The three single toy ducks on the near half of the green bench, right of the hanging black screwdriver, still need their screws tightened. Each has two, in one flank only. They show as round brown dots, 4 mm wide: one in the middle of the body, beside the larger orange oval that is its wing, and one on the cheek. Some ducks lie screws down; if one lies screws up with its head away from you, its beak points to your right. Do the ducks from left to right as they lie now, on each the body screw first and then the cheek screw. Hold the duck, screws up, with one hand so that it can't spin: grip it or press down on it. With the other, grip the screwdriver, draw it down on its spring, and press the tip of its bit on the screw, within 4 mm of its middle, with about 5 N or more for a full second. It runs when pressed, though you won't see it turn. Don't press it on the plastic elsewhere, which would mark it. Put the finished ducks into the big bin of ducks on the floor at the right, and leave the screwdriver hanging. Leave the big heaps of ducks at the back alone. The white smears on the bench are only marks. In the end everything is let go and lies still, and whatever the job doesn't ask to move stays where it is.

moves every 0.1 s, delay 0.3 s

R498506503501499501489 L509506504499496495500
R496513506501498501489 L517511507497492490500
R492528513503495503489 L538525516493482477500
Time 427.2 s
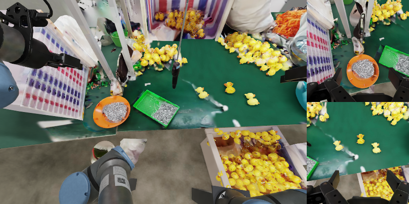C561 R601586312505587548599502487088 L421584336507586550599501484088

R488539518504493504500 L551534521490475469500
R484555526506490506500 L565543527485469463500
R481562529507488507500 L566543527483468463500
R480568532508487507500 L568544528479468463500
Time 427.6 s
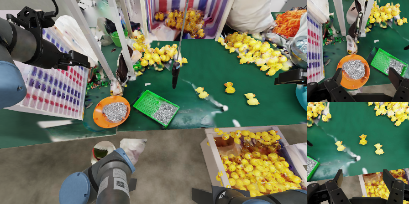C561 R599593315501586551599504490077 L429589339515587547599483499088

R480568531508488507500 L568544527477468463500
R480568532508489506500 L568544528474470465500
R480568531509489506500 L568545528473470466500
R480568531510488506500 L567544528470472467500
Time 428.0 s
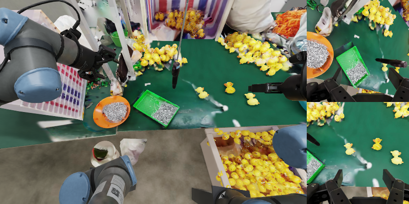C561 R592615326486581557599513506077 L454605349538584539573447543088

R480568531510488506500 L568544527468472467500
R480567531510489505500 L566543526466475469500
R480566531510491505500 L565543524466477471500
R481561529509492504500 L558538520469482476500
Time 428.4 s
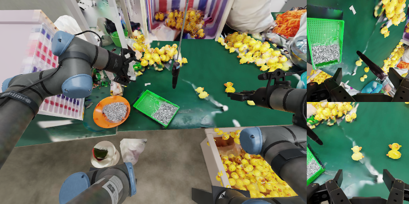C561 R585636336474573563596518520077 L475619358558576530531445578088

R482557528507493504500 L552534516473485480500
R485545524505495502500 L536523510481490487500
R486538520504497502500 L525515506488493491500
R490524514502499501500 L511505503495497496500
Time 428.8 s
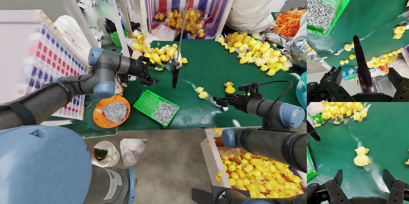C561 R578663348460562568591521535077 L501635368577560520487484598088

R493517510501499501500 L505503501
R497506505
R499502502
hold
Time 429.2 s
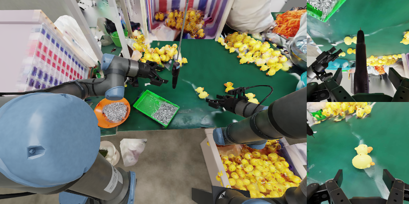C561 R573675355456558569589521539077 L509640370582555518478500598088

hold
R498502504 L504502501
R496504507 L507505501
R492510514 L516510501
R489514518 L522514502
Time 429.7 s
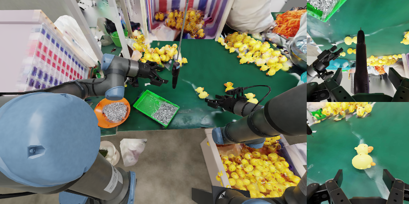C561 R573677356456558568589521540077 L509640370582555518478500598088

R487517521 L526516502
R487517520 L524515503
R490514516 L520512503
R492511513 L516510503
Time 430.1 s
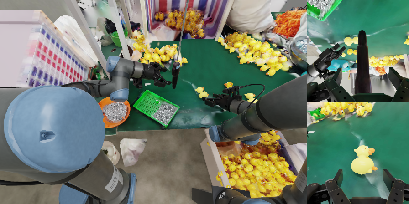C561 R570680361456558568589521540077 L515644370582555518478500598088

R495506508 L511507502
R496504506 L507504502
R498502502 L503502501
R499502501
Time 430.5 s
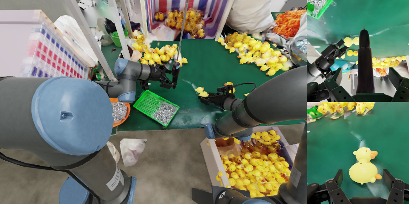C561 R566685366456558568589521540077 L522649371582555518478500598088

hold
hold
hold
hold
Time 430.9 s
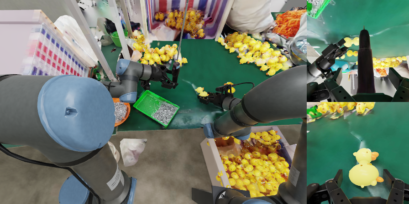C561 R566685367456558568589521540077 L523649371582555518478500598088

R500500500501500500460 L501500500500500500460
R500500500501500500460 L501500500500500500460
R500499500500500500460 L500500500500500500460
R500500500499500500460 L500499500500500500460
R500496500499500499460 L500499500500500500460
R500493500500500499460 L500499500500500500460
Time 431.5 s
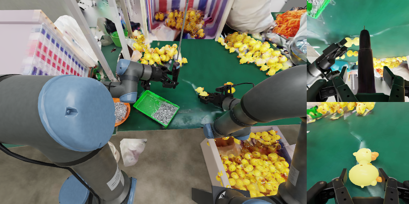C561 R566686367456557569589521540057 L523650371582555518478500598064

R494481501500500496460 L500499501500500500468
R489472501500499494490 L500499501500500500468
R471471501500497488490 L500499501500500500468
R459480500500496484490
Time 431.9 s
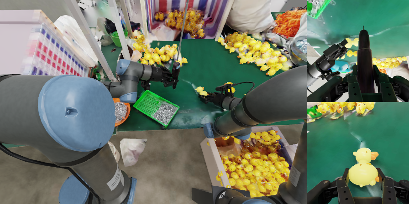C561 R566684367456558568589520540053 L523650371582555518478501598033

R451501500500495482490
R456516500500496484490
R470525500499497489490
R481523500499498494490
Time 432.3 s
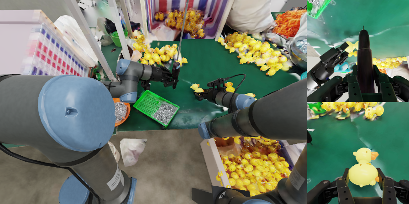C561 R555676367463565567590507543053 L523650371582555518478501598033

R494516500
R497511500
R500504500
hold
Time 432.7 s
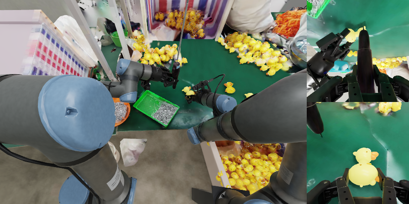C561 R545684367470570565589496546053 L523650371582555518478501598033

hold
hold
L505499500499500498490
L511499500497500495490
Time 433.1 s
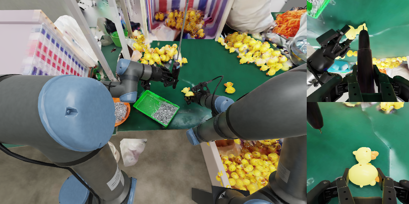C561 R544685367470570565589495546053 L523650371582555518478501598033

L525499501494500490490
L533500502491500486490
L535503502490500486490
L530506501491501487490
L520508500494501492490
